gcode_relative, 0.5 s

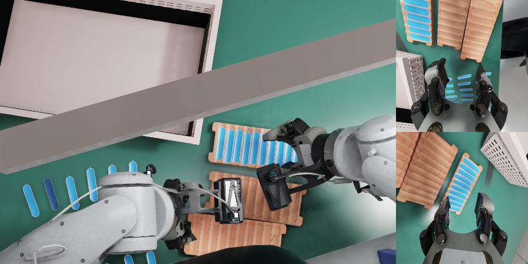R 317 -185 69, 26 51 -82, 91 15 38, 60. L 240 -9 90, -5 -32 -95, -99 16 -1, 64. Camera 205 -17 1186, 15 -4 -99, -23 -97 0

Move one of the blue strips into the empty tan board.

T1 G91 G1 X-15.1 Y-20.7 Z7.9 A0.6 B-12.3 C16.1 S10.0
T2 G91 G1 X27.6 Y-42.0 Z-3.8 A8.0 B-1.7 C-4.0 S62.9
